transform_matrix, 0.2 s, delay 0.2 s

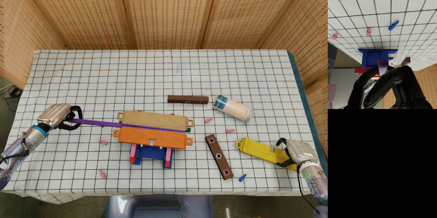R 328 -492 51, 3 51 -86, 96 -25 -12, 73, tips -27 88 124, -39 147 137, -40 85 90, -52 87 72, -66 87 59. L 435 300 143, -5 -74 -67, 100 -7 0, 15, tips 14 98 105, 39 114 134, 33 85 81, 45 87 64, 61 89 53. Camera 204 -32 850, 37 1 -93, 1 -100 -1
right matrix: 0.275 0.961 0.026 0.328 0.821 -0.249 0.514 -0.492 0.500 -0.120 -0.858 0.051; gripper: 0.073; thumb: -0.027 0.088 0.124; index: -0.039 0.147 0.137; middle: -0.040 0.085 0.090; ring: -0.052 0.087 0.072; little: -0.066 0.087 0.059
left matrix: 0.051 0.997 -0.052 0.435 0.672 -0.073 -0.737 0.300 -0.739 0.002 -0.674 0.143; gripper: 0.015; thumb: 0.014 0.098 0.105; index: 0.039 0.114 0.134; middle: 0.033 0.085 0.081; ring: 0.045 0.087 0.064; little: 0.061 0.089 0.053

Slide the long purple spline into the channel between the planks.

right gripper: 0.078; index: -0.039 0.146 0.137
left matrix: 0.054 0.997 -0.048 0.435 0.669 -0.072 -0.740 0.288 -0.741 0.008 -0.671 0.145; gripper: 0.000; thumb: 0.014 0.098 0.106
